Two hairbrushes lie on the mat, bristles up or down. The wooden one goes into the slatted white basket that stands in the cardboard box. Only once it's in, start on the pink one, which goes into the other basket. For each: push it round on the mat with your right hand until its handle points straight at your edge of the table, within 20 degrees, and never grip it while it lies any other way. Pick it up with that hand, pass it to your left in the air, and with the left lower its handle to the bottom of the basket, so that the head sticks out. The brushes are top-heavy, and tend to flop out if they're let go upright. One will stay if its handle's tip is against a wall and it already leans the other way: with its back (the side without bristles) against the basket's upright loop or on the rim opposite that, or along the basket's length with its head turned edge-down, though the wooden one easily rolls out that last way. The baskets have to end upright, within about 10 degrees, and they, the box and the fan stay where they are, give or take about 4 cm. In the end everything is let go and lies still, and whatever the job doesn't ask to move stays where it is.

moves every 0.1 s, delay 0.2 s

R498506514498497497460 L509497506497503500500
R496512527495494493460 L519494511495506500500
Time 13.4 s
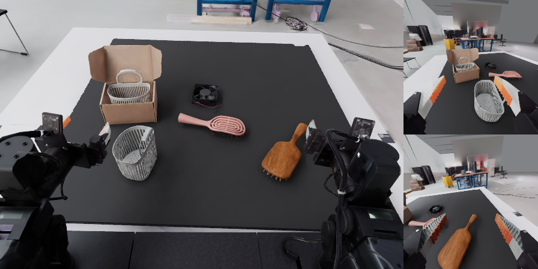C545 R580606364513507599599511487090 L440604362519501598598502481090

R494517538494491490460 L526487516494508500500
R494501530501492491460 L518472512501505500500
R494482532509491489460 L516461514505503499500
R494474537512489488478 L518461516505504498500
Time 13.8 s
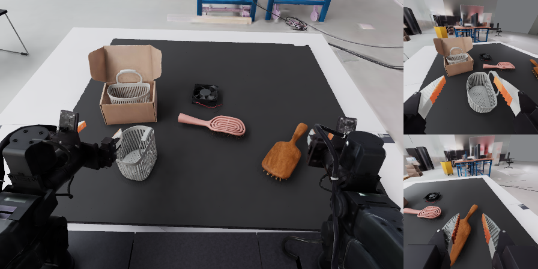C545 R579619371508526596599505491031 L446610365527517595596500472090

R494481544509488487500 L525466518501506498500
R495482536508490490500 L518472515502504498500
R494478537509490489500 L520470515501504497500
R494478540508489487500 L523469517500505497500
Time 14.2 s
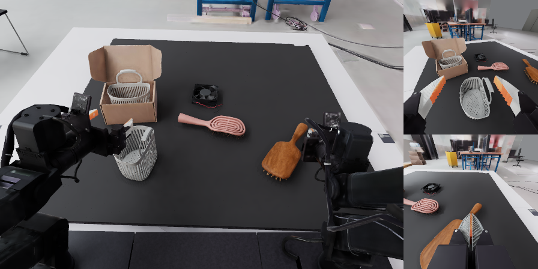C545 R577625380501531595600497500000 L453605369534522592594500466090

R495491542502488487500 L527469520498507497500
R494500540499487486500 L530472522496508497500
R493504538496485485500 L533474521494510497500
R494504530496488487500 L529477515495509497500
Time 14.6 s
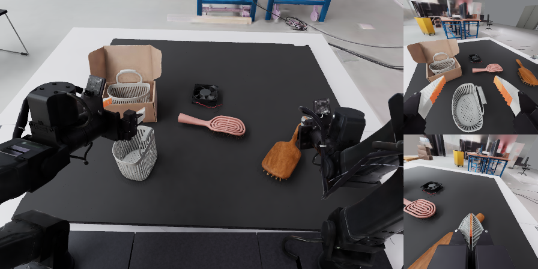C545 R575623392494530595599487510000 L460600375539527588592497460090

R495507526494487486500 L530478513493511497500
R495513523490486485500 L532480513491512497500
R495517523487484484500 L535481515489515498500
R495517521486483483500 L535483512488516498500
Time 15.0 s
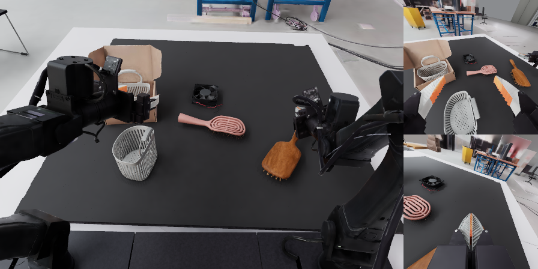C545 R574624402487534593594474523000 L469596382546533582588493453090

R495518514484483483500 L531487507487516498500
R495520509483482482500 L529488505486517498500
R496520504482482482500 L525491503485517499500
R496520502482482482500 L522492501485518499500
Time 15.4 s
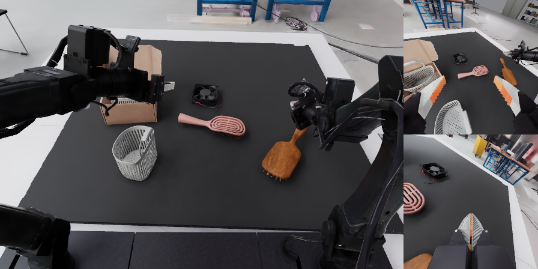C545 R573626411481545587584461539000 L478592388557542570581486443090

R497520499481482482500 L517494499485518500500
R497519497481482483500 L514495498485517500500
R496518496481482483500 L512495496485517500500
R495518494481482482500 L511496494485518499500
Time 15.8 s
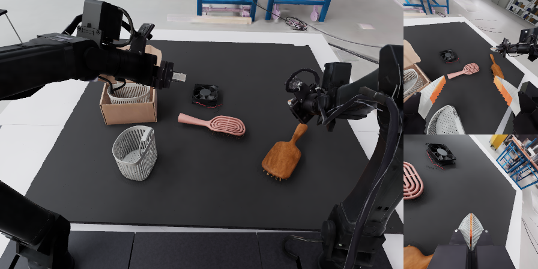C545 R573628415478559577568453556000 L485589391567551554571476434090

R497517493480482481500 L509497493485518499500
R497517492480482481500 L508497492485518499500
R496515490480482481500 L507497491485518499500
R497515486480482481500 L506496490484518499500
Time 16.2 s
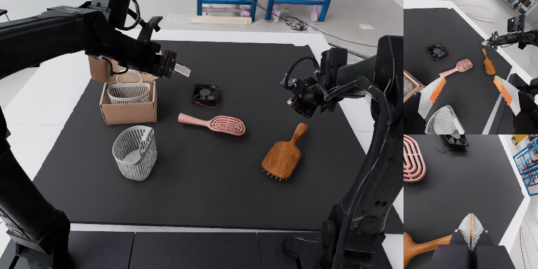C545 R573629418478573565549450572000 L489588393574557536561466429090

R498514484479482480500 L505497489484518499500
R498513484479482480500 L504497487483518498500
R499512483479482480500 L503498486483517498500
R500512482479482480500 L503497485484516498500
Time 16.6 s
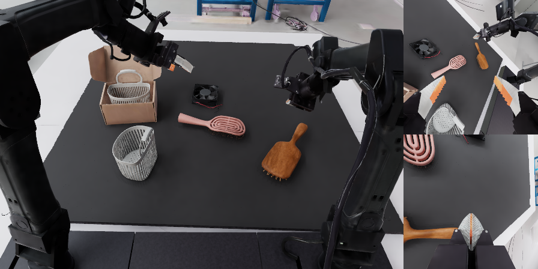C545 R573630419484584552526453584000 L491588395577561517550457425090

R501511481479482480500 L503497485486513498500
R501510481479482480500 L502496485488511498500
R501509481483487485500 L501495486490507498500
R501508481486492491500 L500495488493505497500
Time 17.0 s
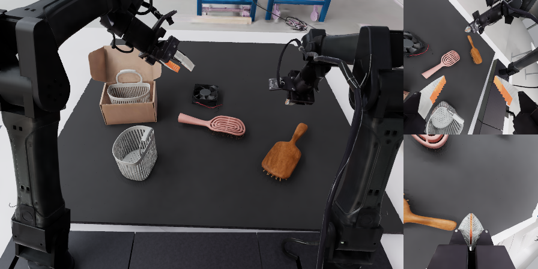C545 R572631419493592539503461592000 L493588395578563499541449424090

R502508481489496495500 L500496489494503497500
R502506486492498497500 L500495492496502497500
R500505489493498498500 L500495494497501497500
R500504490494499499500 L501495495497501497500
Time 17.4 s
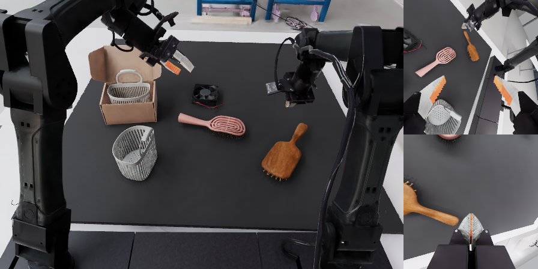C545 R572632417499595531493469595000 L493588393578563493538445425090

R499503492495499499500 L500496497498501497500
R499502494496499500500 L500497499
R498501497
R498501499
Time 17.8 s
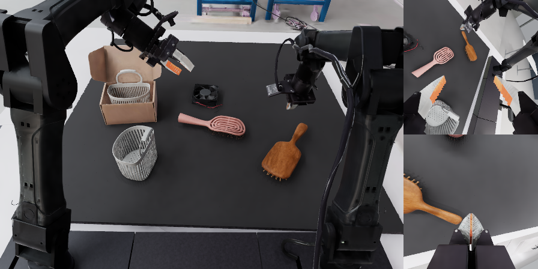C545 R573633415500596527491473596000 L493587392579561492536443426090

hold
hold
hold
hold
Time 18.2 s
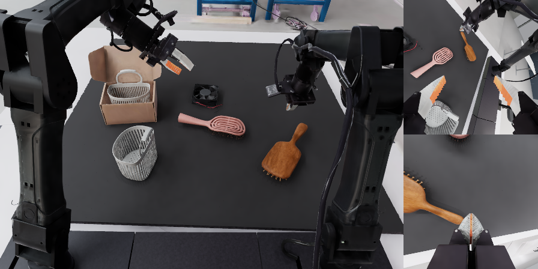C545 R573633415500597525491475596000 L493586392580560491535442426090

hold
R501515501
R501530502
R501542502501501499500
R502548500
R503544502
R508530502504501499500
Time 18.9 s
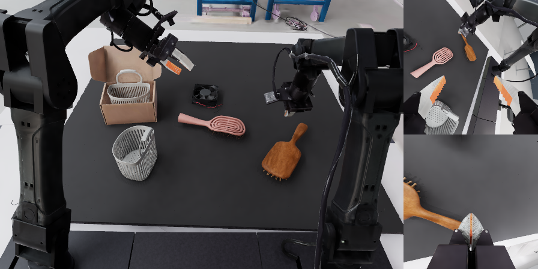C545 R573642414500597524491476597000 L493586392580560491535442426090

R513519499504501499500
R522509493504503499500
R528503488503506499500
R537498482503512501500
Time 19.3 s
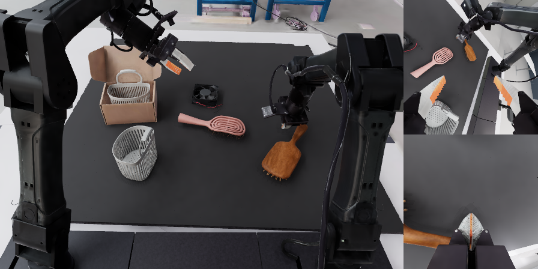C545 R573652413500597524490476597000 L493586392580560491535442426090

R539491480504517501500
R538486478506522502500
R536485476506526503500
R532488471506528504500
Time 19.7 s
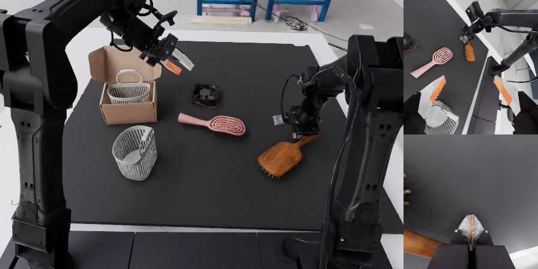C545 R583656406502598522501478598000 L493586392580560491535442426090

R529489468506529504500
R524490464506529504500
R521490464506529504500
R516490463506530504500
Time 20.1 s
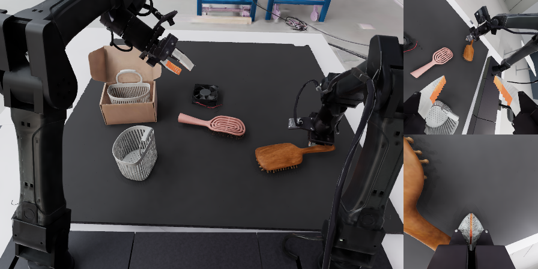C545 R592655395505597522526478594000 L493586392580560491535442426090

R513491462506530504500
R507492460506530504500
R504493459506530505500
R499494460507531505500
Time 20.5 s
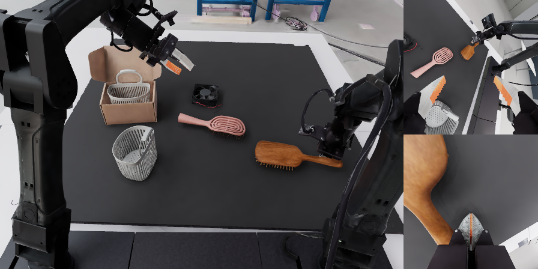C545 R596654382506597522551478583000 L493586392580560491535442426090

R495495461507531505500
R489495463507531506500
R486496465506531507500
R481496468506531508500
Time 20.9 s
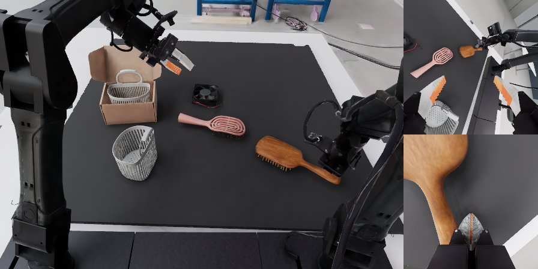C545 R594653367507597523572479566000 L493586392580560491535442426090

R476498468505531509500
R469500469504530510500
R467501470504530511500
R466501474503531512500
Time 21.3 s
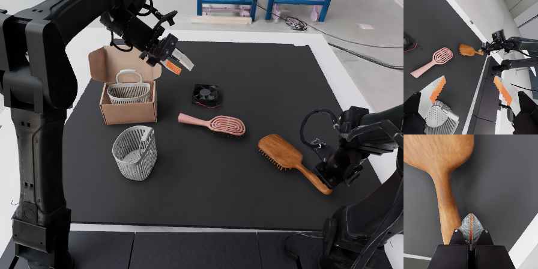C545 R588652357507596526588482543000 L493586392580560491535442426090

R466502476502531513500
R469497481501529513500
R474494483500528512500
R481480489501523509500
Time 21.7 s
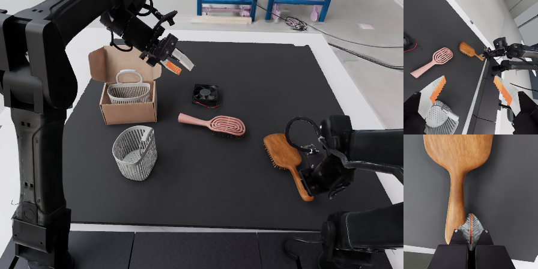C545 R576651350502596527597492522000 L493586392580560491535442426090

R485469493502518507500
R483453500507513503500
R479445504510510501500
R486462500507508500500
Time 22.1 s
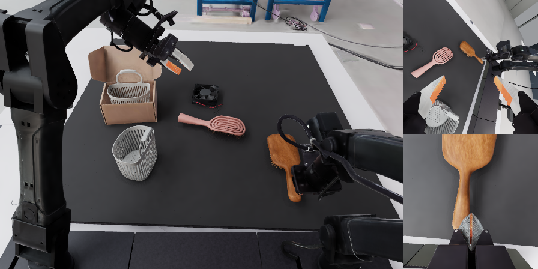C545 R568645348498596528600500506000 L493586392580560491535443426090

R499483496502509499500
R508498495499509498500
R507500497500507499500
R506498501502505499500
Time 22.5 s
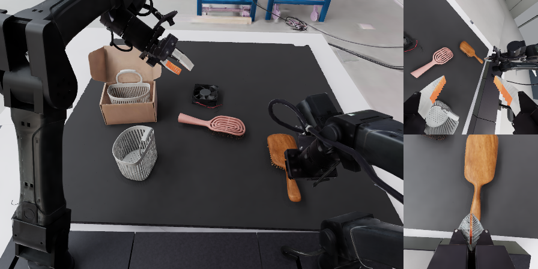C545 R562634349498594534600501504000 L493587392579560491535443426090

R504497503503504500500
R503497503503503500500
R502497503503502500500
R501499502
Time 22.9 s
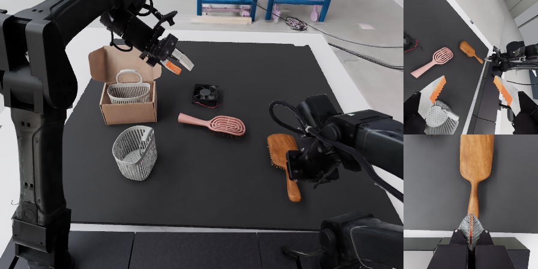C545 R563634348500594533600500500000 L493587392579560491535443426090

hold
hold
hold
hold
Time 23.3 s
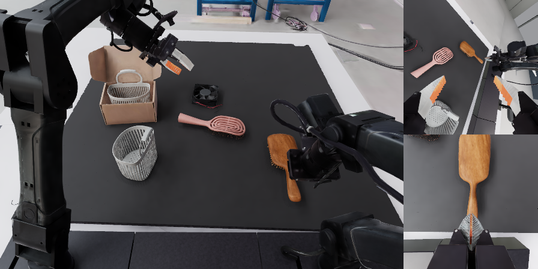C545 R563633348501594535600500498000 L493587392579560491535443426090

R501512503500500500540
R503523507499501500540
R503529509499502500540
R501528512500501501519
R499522513502500501510
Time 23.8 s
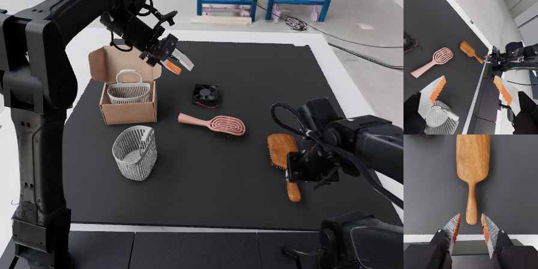C545 R564637348501594535600500497043 L493587392579560491535443426090

R498516514503499501500
R497512514503498501500
R497511511502498501500
R498510508
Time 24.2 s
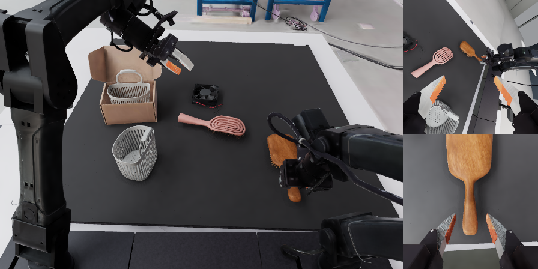C545 R565645351503595533600499495057 L493587392579560491535443426090

R498510506
R499510505
R498510504
R498509503
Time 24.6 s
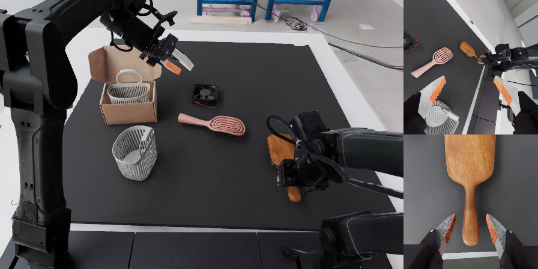C545 R565648353503594534600499494057 L493587392579560491535443426090

R498509503
R498507502
R498505501
R498504500
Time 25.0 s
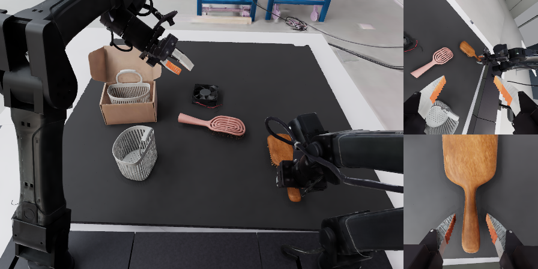C545 R565650354503594534600499494057 L493587392579560491535443426090

R498503499
R498504498
R498503497
R499502498
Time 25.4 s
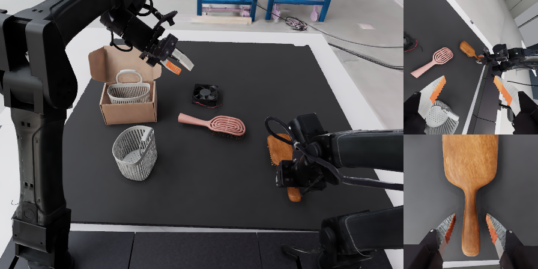C545 R565650355503594535600499495057 L493587392579560491535443426090

hold
hold
hold
hold
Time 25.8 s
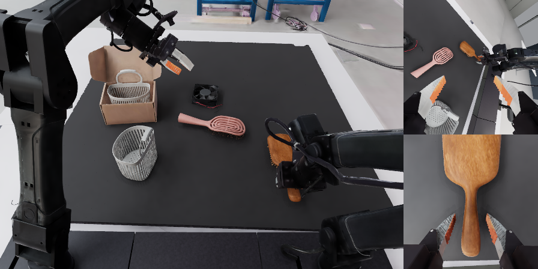C545 R565651354502594534600499496057 L493587392579560491535443426090

R499500500500500500460
R499500500500500500460
R499500500500500500462
R499500500500500500473
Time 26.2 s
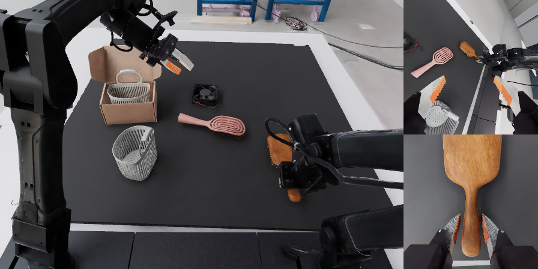C545 R564651354502594534600500496033 L493587392579560491535443426090

R499500500500500500473
R499500500500500500473
R496487503503498500490
R493473506507495500490
R487468513513490500490
R482466521519486500490
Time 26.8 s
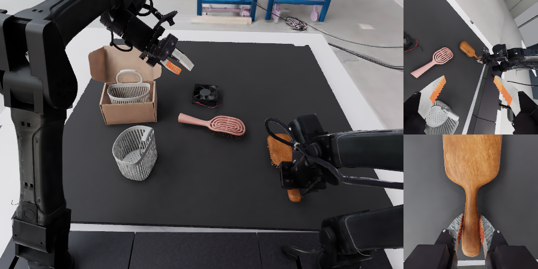C545 R564651354502594534600499497028 L493587392579560491535443426090

R479470527522483500490
R478473529523482499490
R477476529525481499490
R476476529526480499490
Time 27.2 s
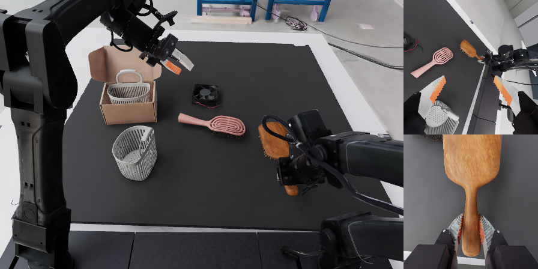C545 R560644356496589545600500510028 L493587392579560491535443426090

R475473531528480500490
R473469534529480501490
R471466535530480502490
R470463535531479502490
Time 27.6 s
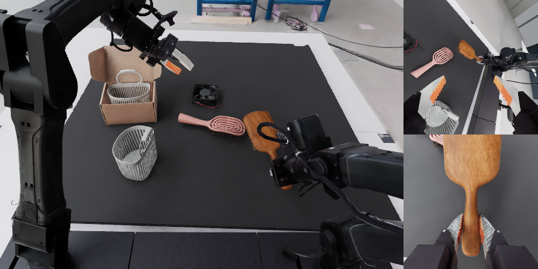C545 R555642361488580558596495527028 L493587392579560491535443426090

R469463534531479502490
R468463533531478502490
R468461532532478503490
R467458532533478503490
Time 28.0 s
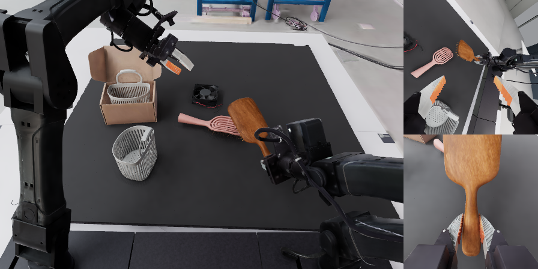C545 R548639367476568569589488543028 L493587392579560491535443426090

R467454532534478504490
R468451532535478504490
R467448530533480505490
R465445527531482505490
